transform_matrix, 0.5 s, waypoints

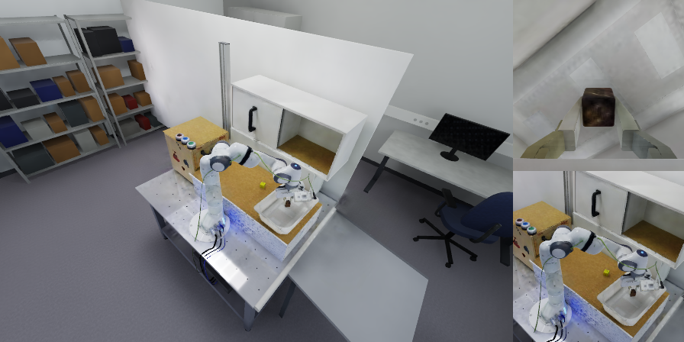R 339 -399 72, -3 -2 -100, 81 -59 -1, 36. Camera -615 -879 1257, 58 48 -66, 67 -74 6
matrix: 0.585 0.810 -0.025 0.339 0.810 -0.586 -0.015 -0.399 -0.027 -0.012 -1.000 0.072; gripper: 0.036

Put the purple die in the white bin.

matrix: 0.562 0.827 0.000 0.335 0.827 -0.562 -0.006 -0.396 -0.005 0.004 -1.000 0.039; gripper: 0.000
